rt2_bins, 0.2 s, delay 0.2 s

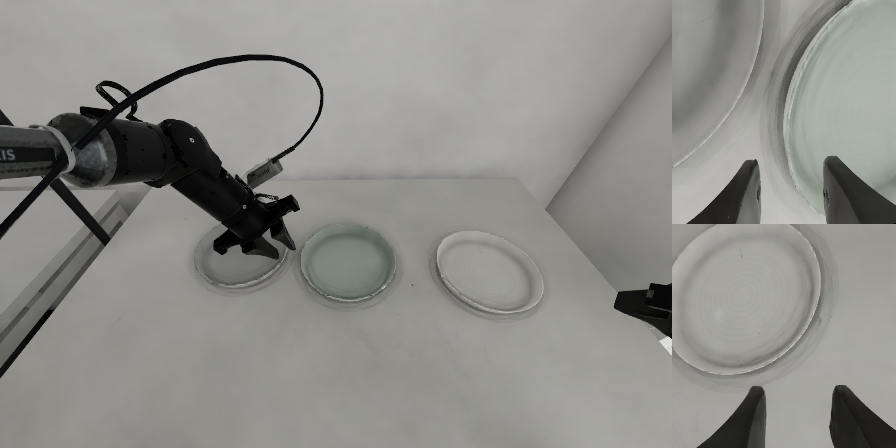R 227 -312 163, 66 0 -75, -29 -92 -25, 27. L 386 116 80, 14 -41 -90, 26 -86 43, 25. Camera 87 21 430, 71 0 -70, 0 -100 0

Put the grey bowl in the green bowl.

0 146 117 113 156 156 116 181 123 168 134 129 130 150 182
